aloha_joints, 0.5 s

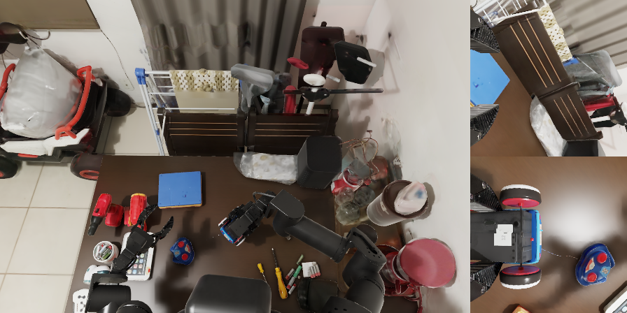R joints -44 -35 66 -104 22 11 73, 369 -7 129, -8 38 -92, 70 68 22, 59. L joints 39 21 20 -132 3 12 -32, 386 271 237, 84 -41 -34, -51 -81 -29, 66. Camera 72 -22 1327, 45 2 -89, 2 -100 -2
[0.672, 0.368, 0.347, -2.312, 0.048, 0.203, -0.554, 0.62, -0.761, -0.619, 1.150, -1.824, 0.379, 0.184, 1.274, 0.56]

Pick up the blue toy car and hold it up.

[0.852, 0.408, 0.312, -2.359, -0.123, 0.025, -0.552, 0.38, -0.615, -0.656, 1.110, -1.967, 0.424, 0.270, 1.056, 0.17]
